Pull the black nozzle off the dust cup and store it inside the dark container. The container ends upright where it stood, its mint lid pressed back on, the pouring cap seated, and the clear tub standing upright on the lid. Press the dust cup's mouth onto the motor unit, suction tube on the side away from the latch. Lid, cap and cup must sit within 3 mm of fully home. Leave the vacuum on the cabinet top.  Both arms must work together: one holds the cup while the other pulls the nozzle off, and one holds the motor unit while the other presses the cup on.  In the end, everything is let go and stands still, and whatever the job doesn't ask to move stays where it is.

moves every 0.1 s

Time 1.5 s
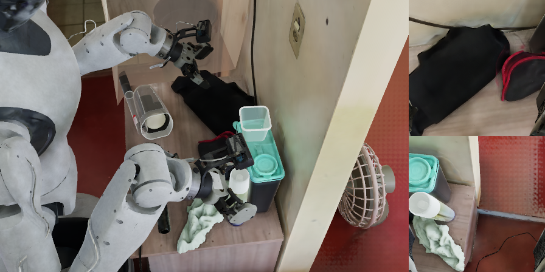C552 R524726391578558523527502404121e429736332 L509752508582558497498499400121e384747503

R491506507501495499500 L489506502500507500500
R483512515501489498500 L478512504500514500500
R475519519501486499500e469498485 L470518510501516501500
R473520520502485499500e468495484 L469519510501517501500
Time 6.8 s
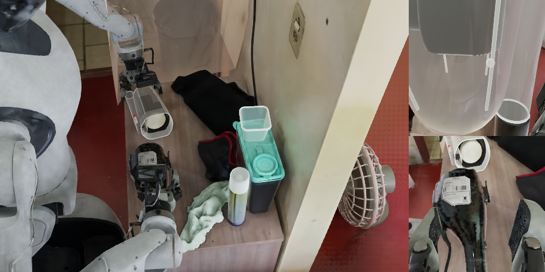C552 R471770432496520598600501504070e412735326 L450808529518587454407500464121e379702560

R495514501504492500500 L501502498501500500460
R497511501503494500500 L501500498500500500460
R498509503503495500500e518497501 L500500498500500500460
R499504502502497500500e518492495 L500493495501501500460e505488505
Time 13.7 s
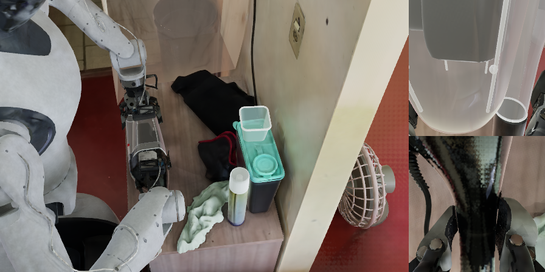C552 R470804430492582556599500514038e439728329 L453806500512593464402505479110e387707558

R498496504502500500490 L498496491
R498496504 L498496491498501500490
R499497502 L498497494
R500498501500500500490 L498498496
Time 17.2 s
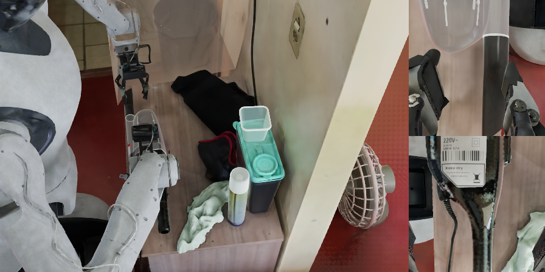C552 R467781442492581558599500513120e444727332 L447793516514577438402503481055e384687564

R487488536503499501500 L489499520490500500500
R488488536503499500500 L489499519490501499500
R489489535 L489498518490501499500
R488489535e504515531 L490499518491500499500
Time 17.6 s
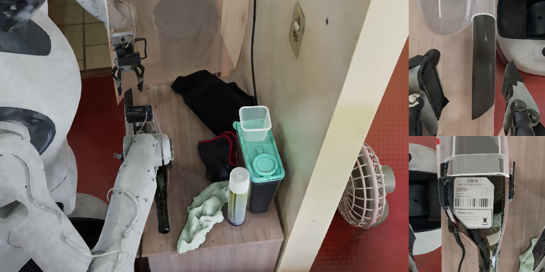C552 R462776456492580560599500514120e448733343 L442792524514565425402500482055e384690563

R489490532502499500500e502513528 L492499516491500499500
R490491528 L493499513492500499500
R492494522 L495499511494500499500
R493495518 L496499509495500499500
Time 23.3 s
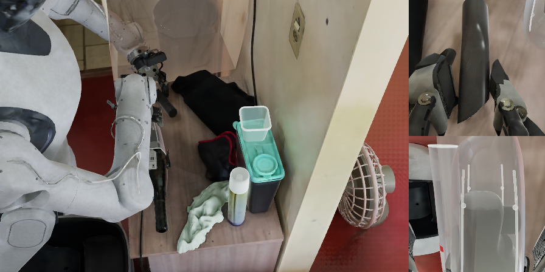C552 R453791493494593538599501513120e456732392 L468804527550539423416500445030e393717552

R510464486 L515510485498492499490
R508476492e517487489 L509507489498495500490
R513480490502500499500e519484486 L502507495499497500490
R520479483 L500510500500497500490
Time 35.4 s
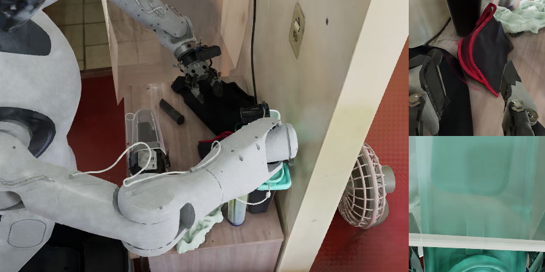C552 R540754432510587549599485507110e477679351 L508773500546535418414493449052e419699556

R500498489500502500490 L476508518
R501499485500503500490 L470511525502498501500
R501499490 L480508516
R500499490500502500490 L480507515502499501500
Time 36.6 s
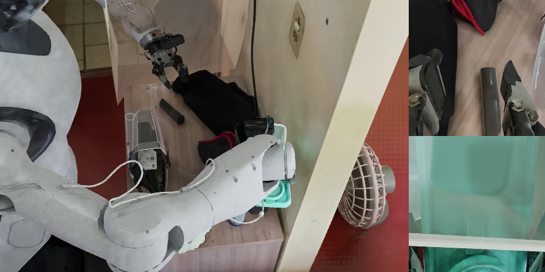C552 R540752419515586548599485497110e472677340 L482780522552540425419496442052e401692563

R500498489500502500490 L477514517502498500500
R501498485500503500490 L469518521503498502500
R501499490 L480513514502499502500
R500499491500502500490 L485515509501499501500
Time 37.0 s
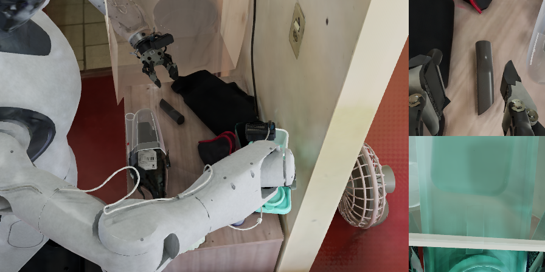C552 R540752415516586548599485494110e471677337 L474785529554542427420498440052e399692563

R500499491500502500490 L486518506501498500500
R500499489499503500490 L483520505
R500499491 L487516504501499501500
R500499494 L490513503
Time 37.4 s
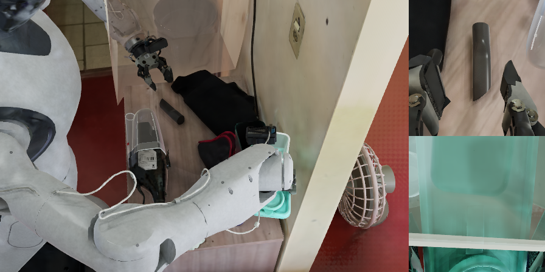C552 R540751411518587547598485491110e469677335 L469791531555543429421499438052e399695562

R500499496 L493508501
R500500496500501500490 L495507501
R500500496 L495507501
R500500495 L494508501501500501500e496505499
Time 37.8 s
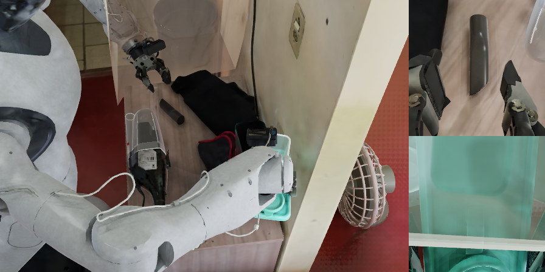C552 R541751410518586547598485490110e469677334 L467794532555544429422499438052e399696562

R500499496500501500490 L494507501e495504499
R500499496 L496506502
R500500496 L495506502
R500500496500501500490 L496506500501499500500
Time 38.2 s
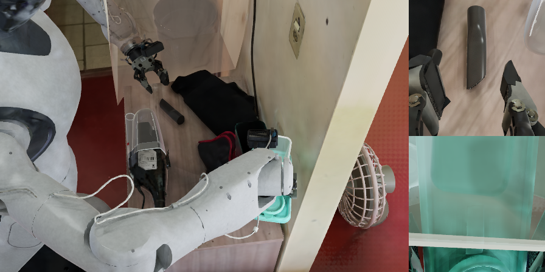C552 R541751409519586547598485489110e468677333 L466796532556545430422499438052e398698562

R500500498 L497504500
L498502499
hold
hold
L502505496501501495500
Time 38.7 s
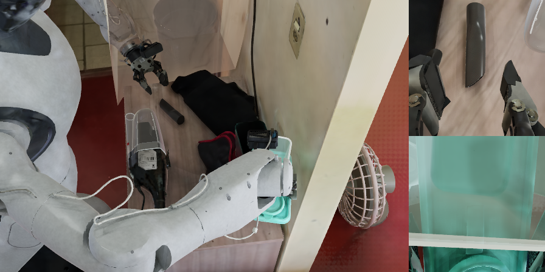C552 R540751408519586547598485488110e468677333 L466797532557544431422501437052e398699561

L505510493502501490500
L505513489502501488500
L505514490502500488500
L506519489501500493500
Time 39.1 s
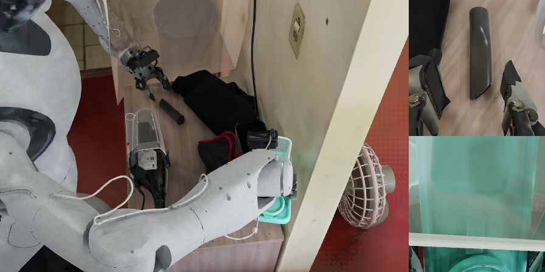C552 R540751408519586547598485488110e468677333 L468802529563537431423515438052e401706558

L507524489
L508521490
L507517493
L504509497500500500460
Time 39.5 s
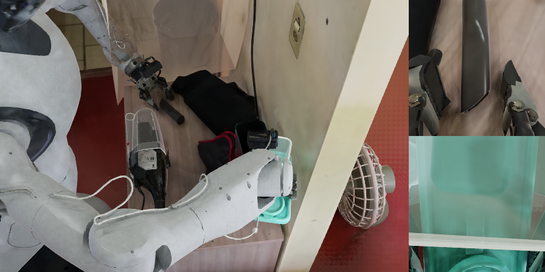C552 R540751408519586547598485488110e468677333 L471809525563536431423516438047e404713554

L501503499500500500460
L500500500500500500460
L500501500500500500471
L500501500500500500471
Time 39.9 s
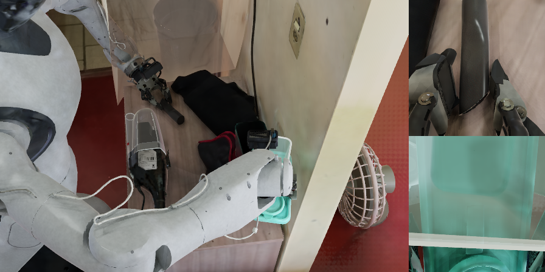C552 R540751408519586547598485488110e468677333 L471809525563536431423516438029e404714553

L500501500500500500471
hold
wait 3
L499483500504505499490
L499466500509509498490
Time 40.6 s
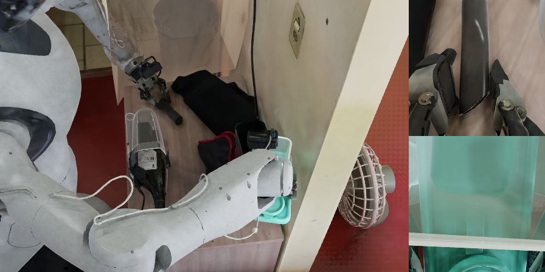C552 R540751408519586547598485488110e468677333 L470806525560539430421519442025e403709556

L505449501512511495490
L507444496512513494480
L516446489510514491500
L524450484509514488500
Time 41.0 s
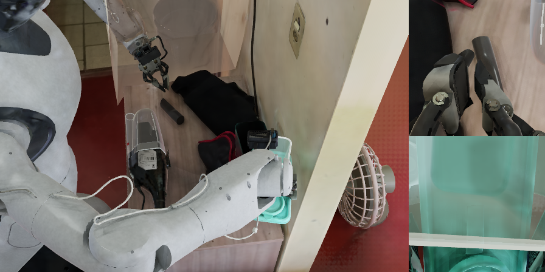C552 R540751408519586547598485488110e468677333 L473787523550546427414534462000e398693563

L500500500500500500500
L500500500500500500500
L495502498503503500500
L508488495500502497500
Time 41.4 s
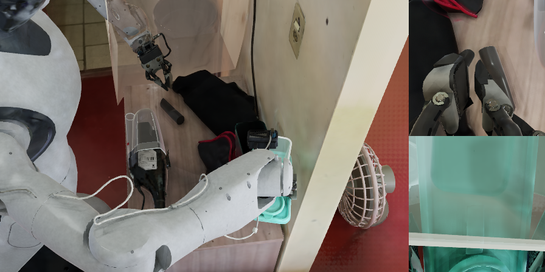C552 R540751408519586547598485488110e468677333 L474785522550546427414536465000e398691563

L501498500
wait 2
L498503504498498503540
L495507507495495506540
L491512510493492509540
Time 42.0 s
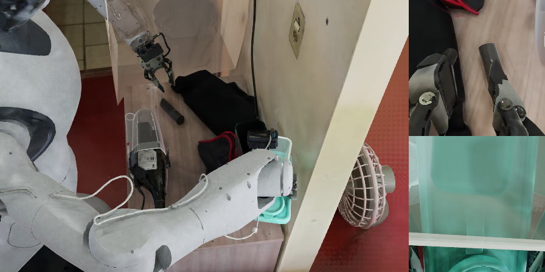C552 R540751408519586547598485488110e468677333 L474787524551545427414530459034e398692563

L489515511492492511524
L489516512492492510511
L491514510493493509500
L492511507495495507500
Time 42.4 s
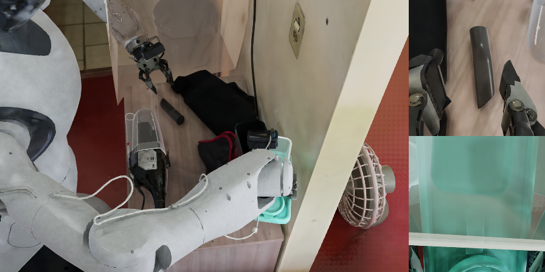C552 R540751408519586547598485488110e468677333 L470792528553545428416514447051e399695562

L495508506496496505500
L495507505496496505500
L495507504497496505500
L495506504497497504500
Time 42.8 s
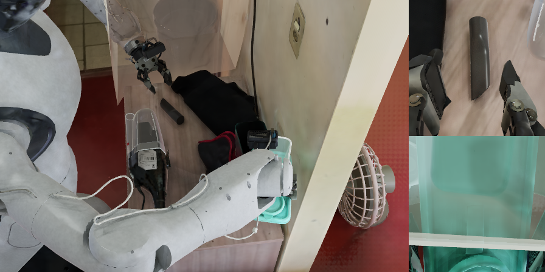C552 R540751408519586547598485488110e468677333 L469794530554545429419505442051e399697562

L496505502498498502500
L497505502498498502500
L497505503498498503500
L496504503498498503500
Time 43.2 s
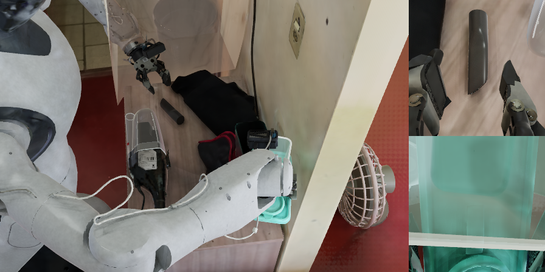C552 R540751408519586547598485488110e468677333 L468796532555545429420501440051e399698561

L497502501
L499502500
L500501500
hold
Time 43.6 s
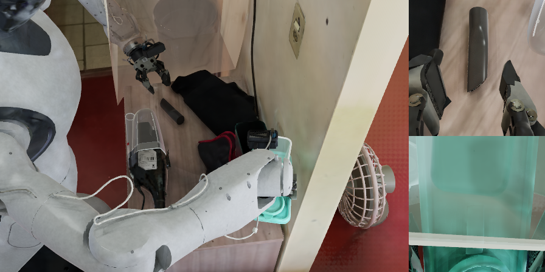C552 R540751408519586547598485488110e468677333 L467796532555545429421500439051e399698561

hold
hold
L501506496501500496500
L503511492502501490500
L503514490502501488500
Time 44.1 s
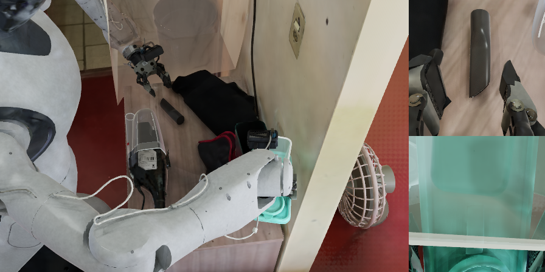C552 R540751408519586547598485488110e468677333 L468798530558540430421509439051e401702560

L502516491502501488500
L503517492501501493500
L504516493
L505512495
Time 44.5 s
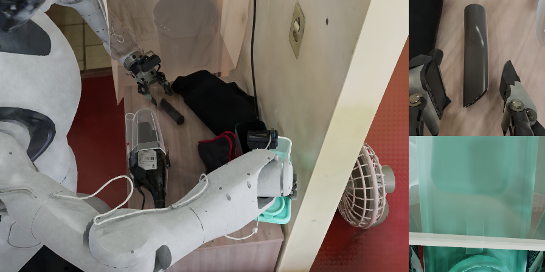C552 R540751408519586547598485488110e468677333 L469804527561536429421515440051e403709556

L505509496
L503506497
L503505498
L503506499
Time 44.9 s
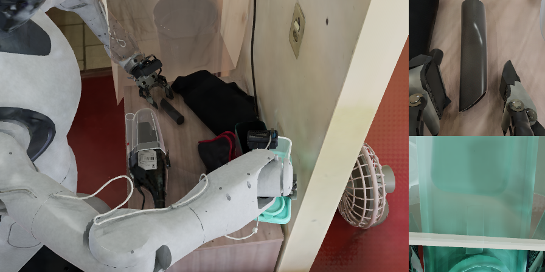C552 R540751408519586547598485488110e468677333 L470808526561536429421515440051e405712554

L504506498
L504506498
L503505498
L502502499500500500460
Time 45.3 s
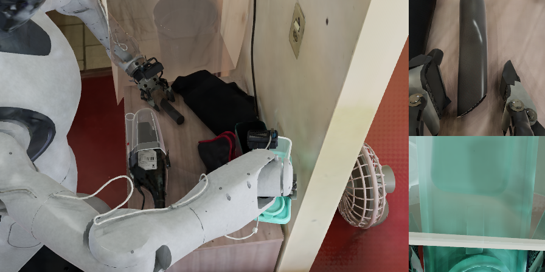C552 R540751408519586547598485488110e468677333 L471810525561536429421516440045e406715552

L501500500500500500460
L500501500500500500460
L500501500501500501471
L500501500501500501471
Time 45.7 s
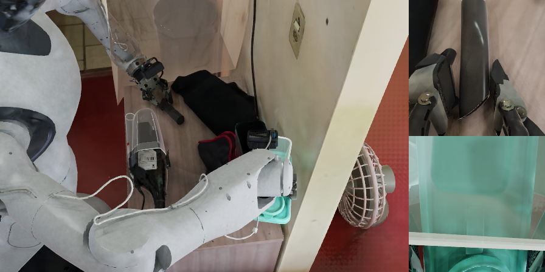C552 R540751408519586547598485488110e468677333 L472809525561536429421516440029e406715552

L500501500500500500471
hold
hold
hold
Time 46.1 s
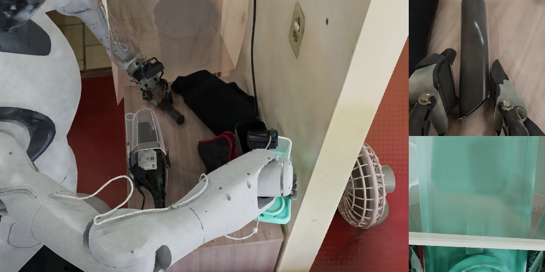C552 R541751408519586547598485488110e468677333 L472809525561536429421516440029e406715552

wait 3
L499489500504503499490
L499477500507506498490
L503457501510510496490
L505446499512512495490
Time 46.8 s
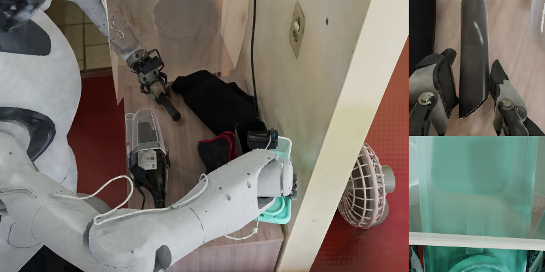C552 R541751408519586547598485488110e468677333 L470803525555542428417522449029e404705558

L514443493511513491490
L520446487509513489490
L530452479508513487490
L536455476508513486490
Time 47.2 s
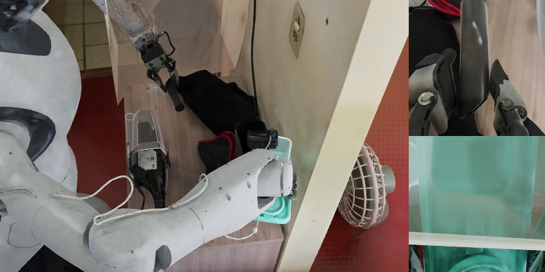C552 R541751408519586547598485488110e468677333 L476783520547547425413539470029e399690563

L539458471507514485490
L540458471507514485490
L540459470507514486490
L540458470506514485490e517503496
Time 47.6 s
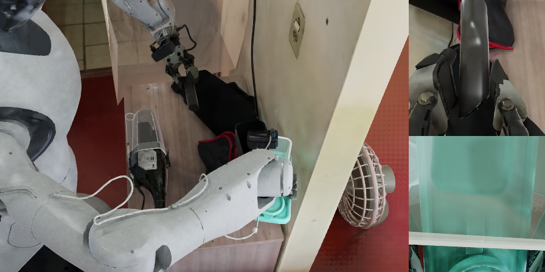C552 R541751408519586547598485488110e468677333 L493766507539547421419559495029e405689563

L539459471506514485490e520505495
L538459471506513485490
L539459471507513486490
L539458471507514486490
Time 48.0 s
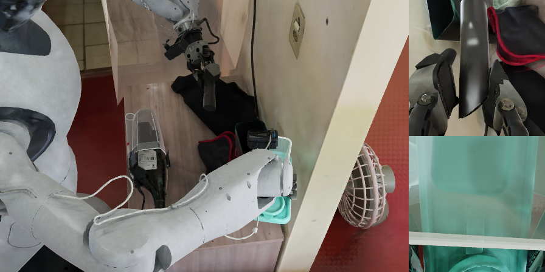C552 R541751408519586547598485488110e468677333 L505754497533547419431571513029e413690560

L538461469507514485490
L537465468507514485490
L531474470510512488490
L526481473513510491490
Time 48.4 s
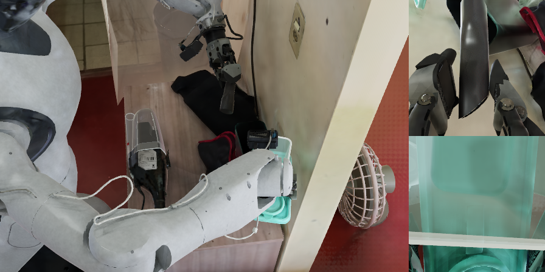C552 R541751408519586547598485488110e468677333 L518742485526552419449579533029e428688554

L518488478516508494490
L514492481518507496490
L512494482519507496490
L513494480519507496490
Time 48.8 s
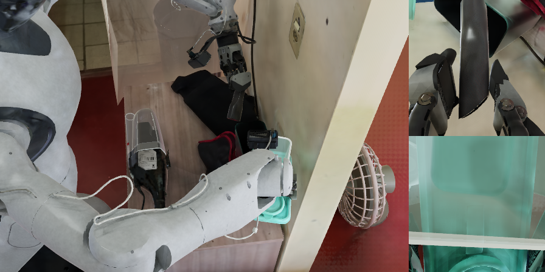C552 R541751408519586547598485488110e468677333 L524740477522569431458570557029e437682548

L512496480519506496490e524488479
L512497480519506496490e524487476
L512498478519507497490
L512498479519507497490
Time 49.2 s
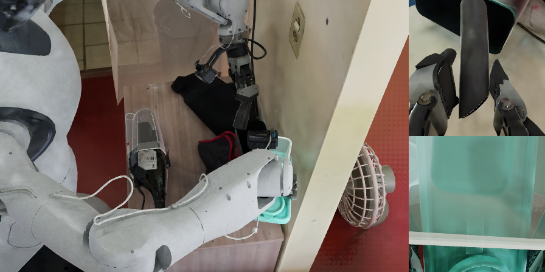C552 R541751408519586547598485488110e468677333 L529740469520586454467550580029e448676537

L511499479519506497490
L510499481518506497490
L507498487511504497490
L506498491509503498490
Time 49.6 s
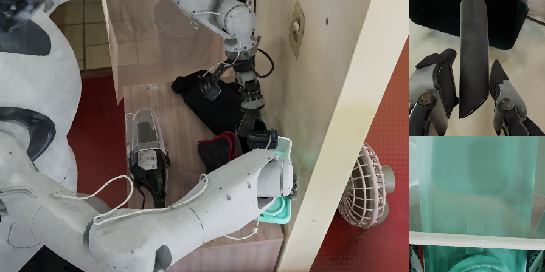C552 R541751408519586547598485488110e468677333 L533741462521594471474534590029e455670525

L507500493510503498490e509485477
L505499488509504498490e509484475
L505498493508503498490
L504498497505501499490
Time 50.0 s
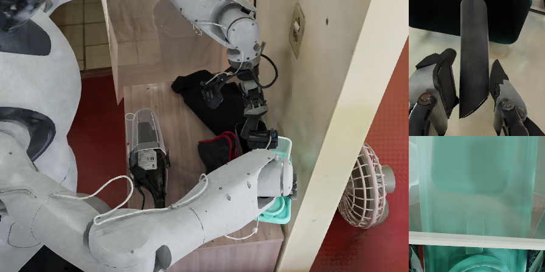C552 R541751408519586547598485488110e468677333 L534741459521596481478524594029e458666517

L503499496505501499490
L504499496506502499490
L504499493506503499490
L504498495505502499490
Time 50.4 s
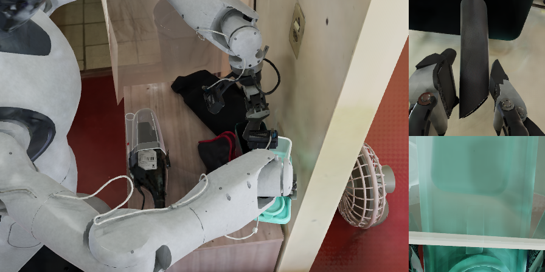C552 R541751408519586547598485488110e468677333 L536741457522597488480516597029e460665511

L502499497503501499490e501492490
L501498499e500493495
L501498501
hold
